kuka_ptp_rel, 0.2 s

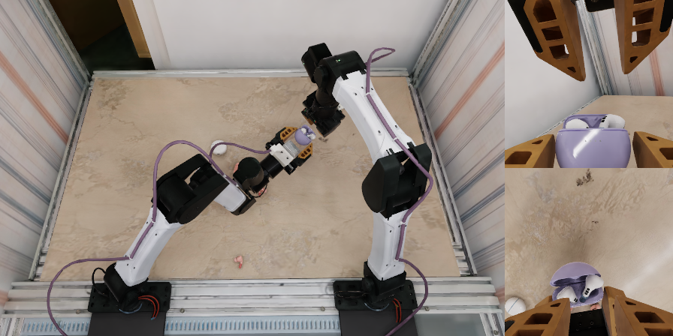R joints 20 115 118 -84 3 71, 389 -174 197, 16 0 -99, -78 -61 -13, 27. L joints -49 138 66 84 1 14, 384 -137 147, 63 -74 23, -69 -67 -26, 49. Camera -167 -7 962, 49 0 -87, -1 -100 -1

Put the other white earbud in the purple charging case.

R: PTP_REL {A1 0.00, A2 0.08, A3 0.22, A4 -0.09, A5 0.00, A6 0.00}
R: GRIP(27.9)
L: PTP_REL {A1 -0.02, A2 -0.15, A3 -0.20, A4 -0.12, A5 0.00, A6 0.08}
L: GRIP(5.4)
